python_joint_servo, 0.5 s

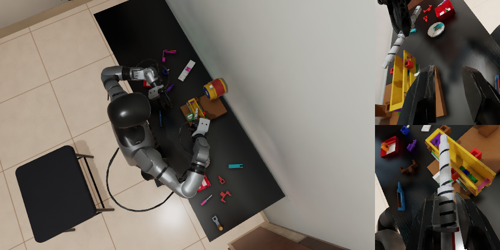R joints -53 -71 35 -22 96 52 10, 256 -53 160, 21 74 -64, 78 -52 -34, 18. L joints 6 74 9 -34 -33 -8 -60, 176 82 176, 7 -89 -45, -89 15 -43, 28. Camera 87 -322 1257, 12 25 -96, 90 -44 0
right.servo_j([-0.931, -1.248, 0.611, -0.376, 1.682, 0.914, 0.180])
right.gripper.move(0.018)
left.servo_j([0.098, 1.288, 0.155, -0.586, -0.572, -0.148, -1.050])
left.gripper.move(0.028)

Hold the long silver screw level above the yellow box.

right.servo_j([-0.880, -1.116, 0.599, -0.389, 1.616, 0.933, 0.221])
right.gripper.move(0.000)
left.servo_j([-0.123, 1.280, -0.011, -0.478, -0.514, -0.194, -1.119])
left.gripper.move(0.027)
